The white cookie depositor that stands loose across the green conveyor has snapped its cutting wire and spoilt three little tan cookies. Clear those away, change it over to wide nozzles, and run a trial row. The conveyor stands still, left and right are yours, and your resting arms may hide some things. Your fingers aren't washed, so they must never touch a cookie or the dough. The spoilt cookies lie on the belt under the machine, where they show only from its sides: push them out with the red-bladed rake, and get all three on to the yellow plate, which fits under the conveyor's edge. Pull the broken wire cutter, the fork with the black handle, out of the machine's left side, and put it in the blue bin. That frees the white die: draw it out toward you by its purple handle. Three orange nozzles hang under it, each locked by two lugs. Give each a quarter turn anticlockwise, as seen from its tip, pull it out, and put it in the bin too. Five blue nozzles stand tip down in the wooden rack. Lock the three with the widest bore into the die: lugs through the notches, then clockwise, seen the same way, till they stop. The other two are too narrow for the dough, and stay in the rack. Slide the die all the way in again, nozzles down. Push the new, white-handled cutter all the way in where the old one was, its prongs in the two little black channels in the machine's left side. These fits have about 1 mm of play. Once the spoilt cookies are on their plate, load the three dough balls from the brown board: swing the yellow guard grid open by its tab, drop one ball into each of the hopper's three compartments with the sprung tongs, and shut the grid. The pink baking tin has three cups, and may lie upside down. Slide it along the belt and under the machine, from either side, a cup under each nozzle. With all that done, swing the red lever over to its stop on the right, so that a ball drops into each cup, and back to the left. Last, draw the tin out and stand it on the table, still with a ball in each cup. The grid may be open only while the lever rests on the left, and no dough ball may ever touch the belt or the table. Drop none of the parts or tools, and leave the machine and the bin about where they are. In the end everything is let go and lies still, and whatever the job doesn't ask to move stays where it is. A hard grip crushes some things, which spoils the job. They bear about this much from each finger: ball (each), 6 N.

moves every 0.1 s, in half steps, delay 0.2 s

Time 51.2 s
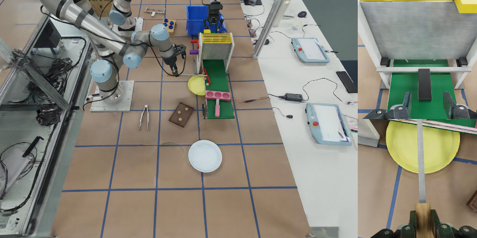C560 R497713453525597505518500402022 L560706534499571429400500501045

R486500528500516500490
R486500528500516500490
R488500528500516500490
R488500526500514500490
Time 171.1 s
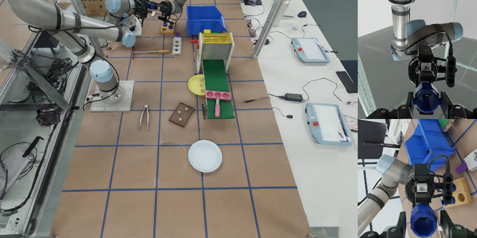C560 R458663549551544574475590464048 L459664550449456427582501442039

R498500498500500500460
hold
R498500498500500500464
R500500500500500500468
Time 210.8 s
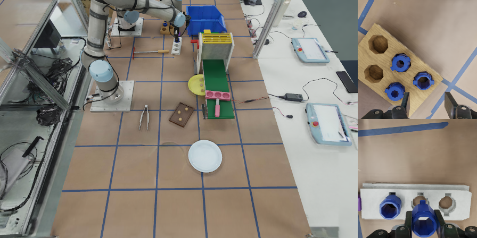C560 R497731558500600500492500400032 L474723633500600500447500585049

R498536502
R498522502
R498512500
R500506500
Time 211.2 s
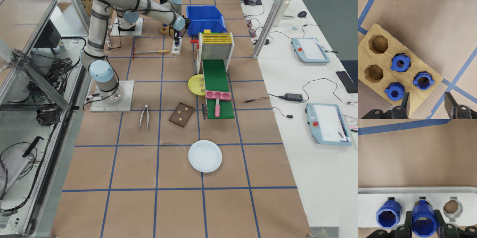C560 R497737559501600500489500401032 L475723633500600500447500585049

hold
hold
hold
hold
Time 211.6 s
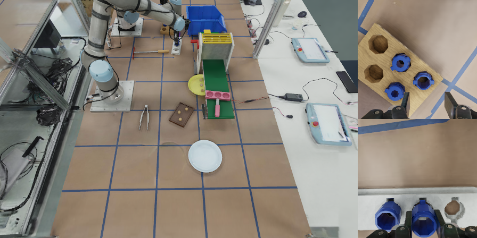C560 R497738559501600500488500401032 L475723633500600500447500585049

hold
R500500500
R500500498
R500502498
R500504498
R500506500
R500506500
R500508500
R500510500
R500510500
R500508500
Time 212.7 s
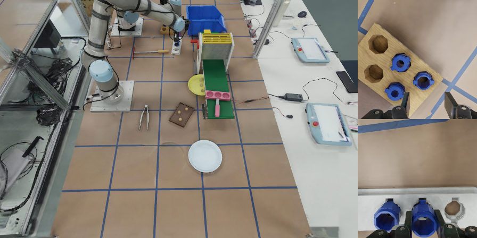C560 R497739559501600500488500401032 L475723633500600500447500585049

R500506500
R500504500
hold
hold
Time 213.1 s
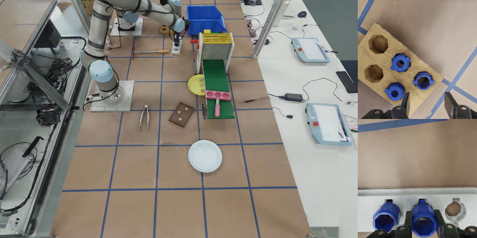C560 R497740559501600500488500401032 L475723633500600500447500585049

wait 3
R502502500
R502504500
R502506500
R502506500502500502490
R500508500
R500508500
R500508500
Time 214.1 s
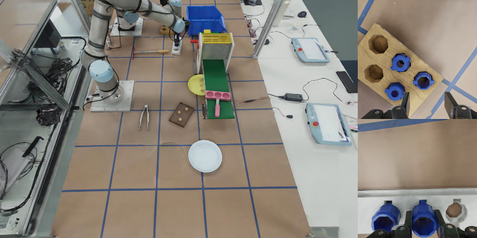C560 R497741559501600500488500401032 L475723633500600500447500585049

R500506500
R500504500
hold
R500502500500538500490
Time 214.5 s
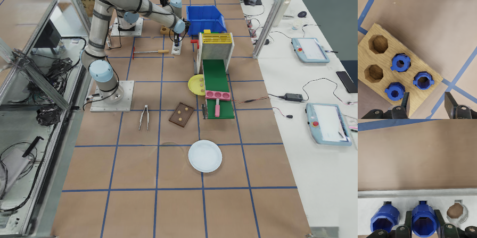C560 R497742559500600501488501401032 L475723633500600500447500585049

R500502500500576500490
R500502498500612500490
R500502498500636500490
R498502498500648502490
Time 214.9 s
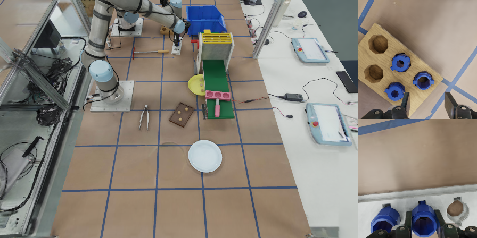C560 R497742559500600501475501403032 L475723633500600500447500585049

R498502498500654502490
R498502498500658502490
R498502500500658502490
R498502500500660502490
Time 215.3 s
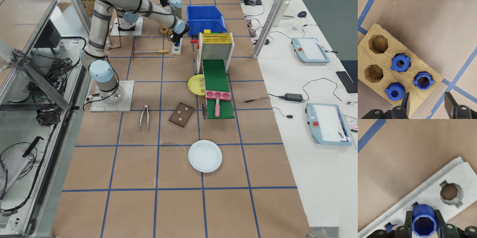C560 R497742559501600501425501434032 L475723633500600500447500585049

R498502500500660502490
R498502500500620502490
R498502500500582500490
R498502500500546500490
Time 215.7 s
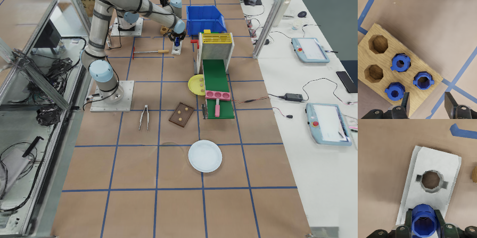C560 R497742559501600501401501487032 L475723633500600500447500585049

R498502500500522500490
R498502500500510500490
R496502500
R496502498
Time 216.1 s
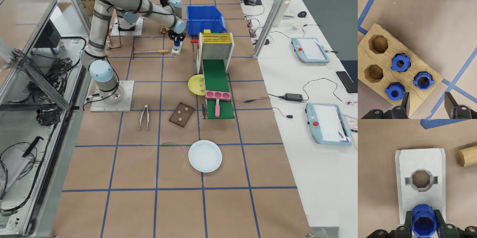C560 R498742559501600501402501521032 L475723633500600500447500585049

R496502498
R496500498
R496500498
R496500498
R496500498
R496500498
R496500498500500502518
R496500498500500502518
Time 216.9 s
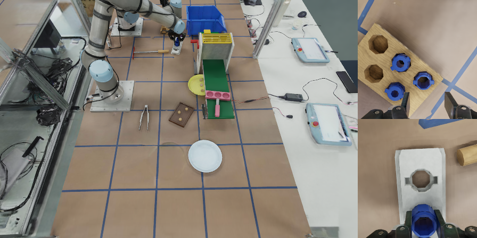C560 R498742559501600501402501522032 L475723633500600500447500585049

R496500498500500502518
R496500498500500502518
R498500500500500500515
hold
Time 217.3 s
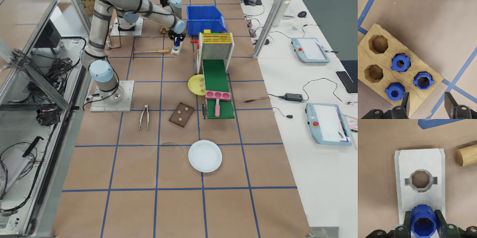C560 R497742559501600501402500522042 L475723633500600500447500585049

hold
R500490500502498498500
R498466500506492494500
R494430500516484488500
R488386496526474482500
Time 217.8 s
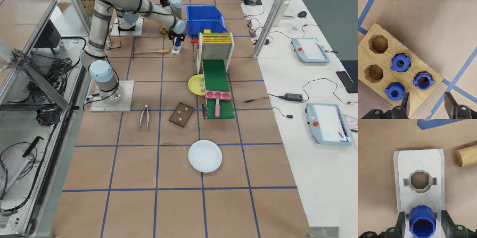C560 R497742559501600501402500522050 L475723633500600500447500585049

R480344492534462471500
R468308485541452461500
R450278477545442449500
R431258465549434439500
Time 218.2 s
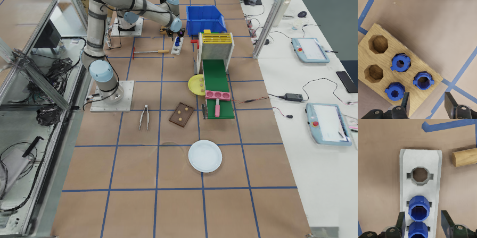C560 R496730558507599511401506512050 L475723633500600500447500585049

R441310471537448449500
R425308461535444441500
R407308454533440433500
R385300444533436421500
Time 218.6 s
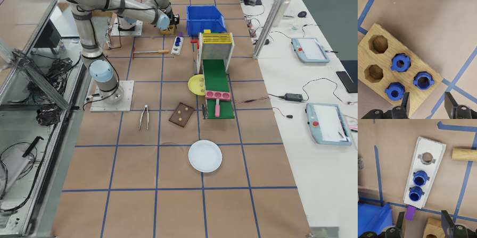C560 R490706556521593531403524493050 L475723633500600500447500585049

R365300436532432409500
R351314433528434406500
R347336433522440404500
R351364437516448408500
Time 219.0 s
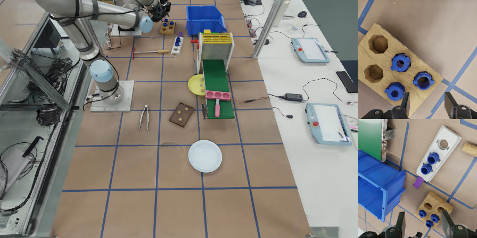C560 R477680549537577553421556474050 L475723633500600500447500585049

R365394442513456416500
R385420452509466430500
R415446465505476448500
R444468477503484466500
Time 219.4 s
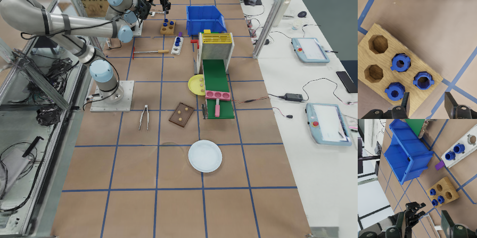C560 R459662541548555568455583465050 L475723633500600500447500585049

R468482489502492480500
R484492494502496490500
R492496498
R496498498
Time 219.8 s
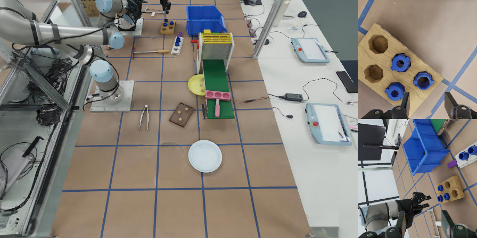C560 R451657538551545573473589464050 L475723633500600500447500585049

hold
hold
hold
hold
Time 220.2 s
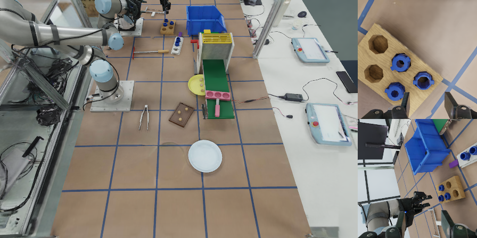C560 R450657538552544574475590464050 L475723633500600500447500585049

hold
L502522500
L504572500
L500618498
L496630494
L494604494
L494568494
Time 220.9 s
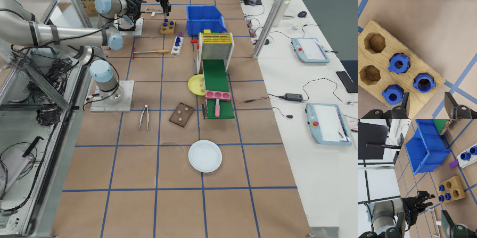C560 R450657538552544574475590464050 L475729633500600500447500585049

L496538496
L498518496
L498510498
L500504498
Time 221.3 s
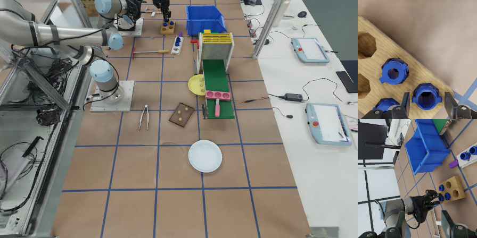C560 R450657538552544574475590464050 L474739632500600500447500585049

hold
hold
hold
hold
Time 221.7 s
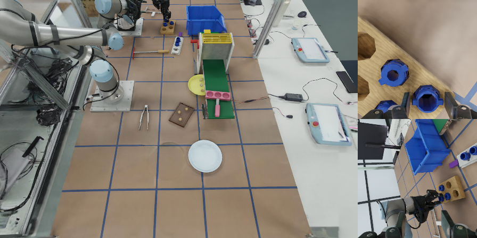C560 R450657538552544574475590464050 L474740632500600500447500585049

L500498500500500500460
L500498500500500500460
L500498500500500500460
hold
L500490502500500500460
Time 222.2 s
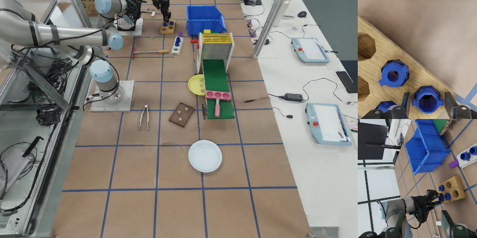C560 R450657538552544574475590464050 L474740632500600500447500585045

L500480502500500500460
L500472502500500500460
L500464502500500500460
L500462502
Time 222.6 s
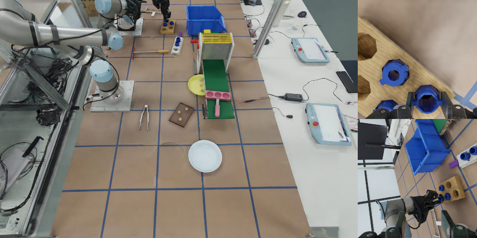C560 R450657538552544574475590464050 L474739632500600500447500585039

L500460500
L500470500
L500480500
L500488500
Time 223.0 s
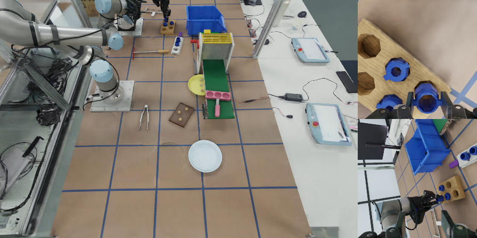C560 R450657538552544574475590464050 L474735632500600500447500585039

L500494500
hold
hold
hold
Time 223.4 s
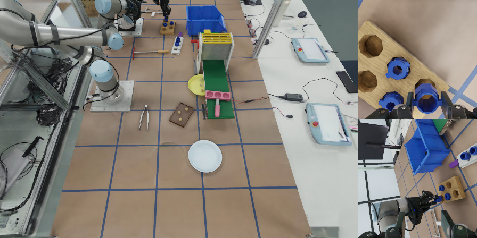C560 R450657538552544574475590464050 L474733632500600500447500585039

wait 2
L500502500500500502490
L500498496496502508490
L500490492490506516490
L498478486484508526490
L496464478477512534490
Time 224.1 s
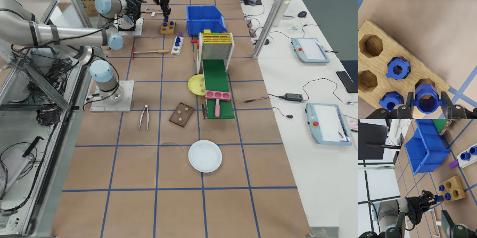C560 R450657538552544574475590464050 L474732632499600499447500585039

L494450472473514542490
L489436468469516547490
L487424464467516549490
L485418464469516549490
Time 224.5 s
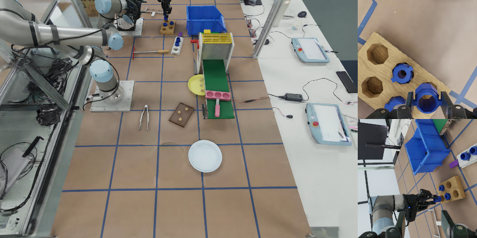C560 R450657538552544574475590464050 L474729630486599491451500587039

L483416466471514545490
L485422470475512538490
L488438478481510530490
L492456484486506520490
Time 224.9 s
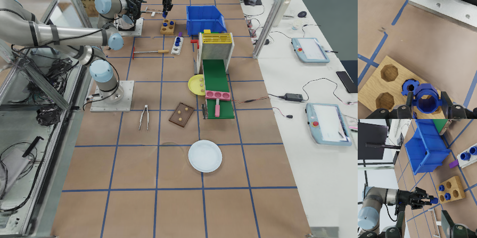C560 R450657538552544574475590464050 L472720626465592481456503590039

L496474490492504512490
L498486494496502506490
L498492498
L500496498
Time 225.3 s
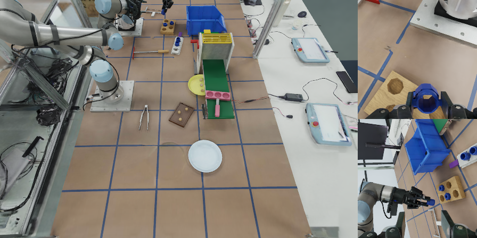C560 R450657538552544574475590464050 L471714624456586476459504591039

hold
L496498494496500502490
L488498478490502506490
L475498452480504512490
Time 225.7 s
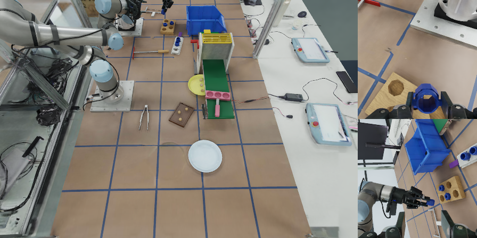C560 R450657538552544574475590464050 L471713623455586476459504591039

L461494423470504523490
L444486391459506533490
L430472365449506543490
L419454343439504553490
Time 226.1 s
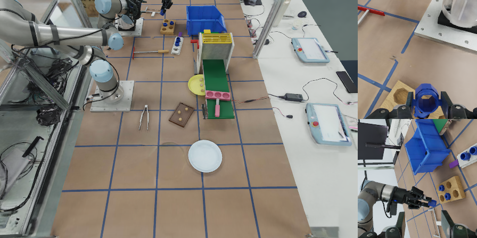C560 R450657538552544574475590464050 L469713620452583472460508591039

L415432329433500561490
L415408321429496567490
L421386321429492575490
L433368325431488579490
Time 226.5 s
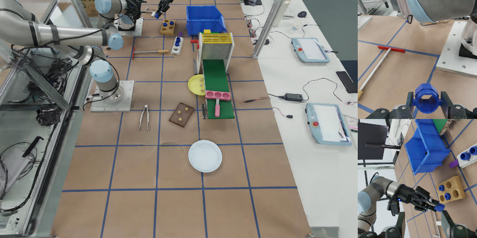C560 R450657538552544574475590464050 L459708600435560454458522588039

L451354335435482583490
L473348344441478585490
L494350356449476587490
L516356370459474585490
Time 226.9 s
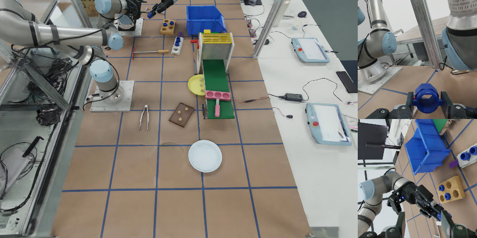C560 R450657538552544574475590464050 L451696581424526440448531580039

L532370381469474583490
L544388395477476576490
L550408407485478570490
L551428421491482560490
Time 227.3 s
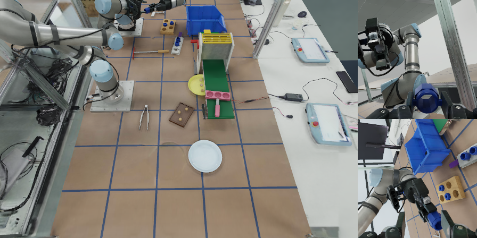C560 R450657538552544574475590464050 L451676563430482431429523566039

L545448437495486548490
L535464455497490534490
L524480472498494522490
L514490484500496512490
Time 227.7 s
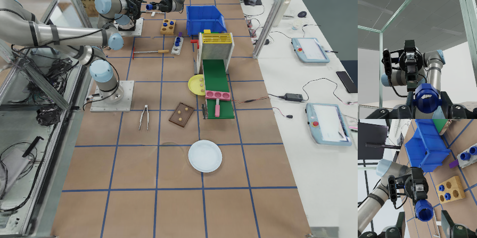C560 R450657538552544574475590464050 L457666553443461427420506559039

L506496492500498506490
L502498496
hold
hold
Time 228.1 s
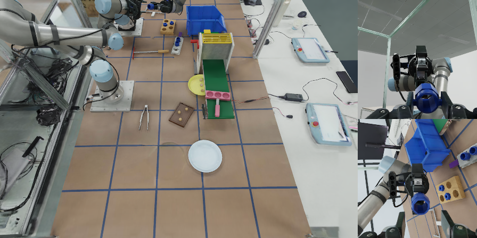C560 R450657538552544574475590464050 L459664550448457426418500558039

hold
R510504514
R533520543
R551538575
R553546585
R543540569
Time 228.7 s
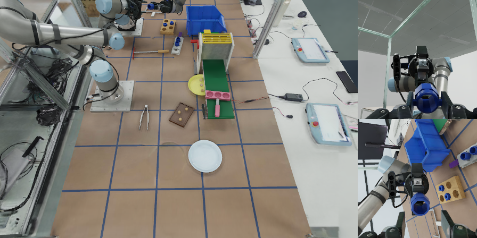C560 R452658539551544574474590464050 L459664550448457426418500558039

R527528548
R514516528
R508506514
R504502508
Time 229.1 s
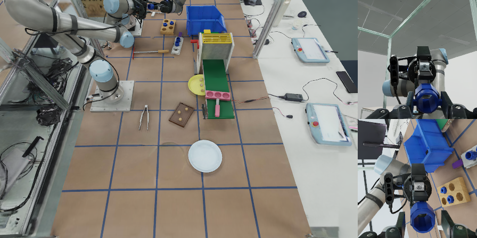C560 R457663548551544574474590464050 L459664550448457426418500558039

R502498504
hold
hold
R500498500500500498460
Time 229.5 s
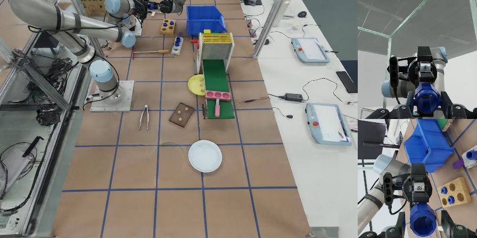C560 R458664549552544574474590464050 L459664550448457426418500558039

R500500498500500498460
R500500498500500498460
hold
R500502498500500500462
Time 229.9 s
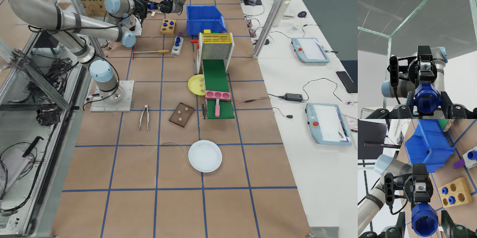C560 R458663549552544574475590464050 L459664550448457426418500558039

R500500498500500500468
R500500500500500500468
R500500500500500500468 L500500500500500500514
L500500500500500500510
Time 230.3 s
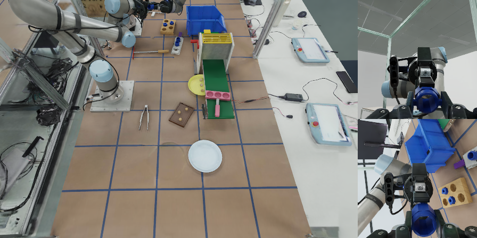C560 R458663549552543574475590464032 L459664550448457426418500558039

L500500500500500500510
L500500500500500500510
L500500500500500500510
hold
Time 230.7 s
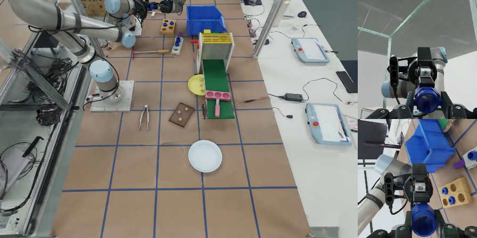C560 R458663549552543574475590464032 L459664550448457426418500558045

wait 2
L508510514494494490500
L521528538483486468500
L527536552479480458500
L525534546481484462500
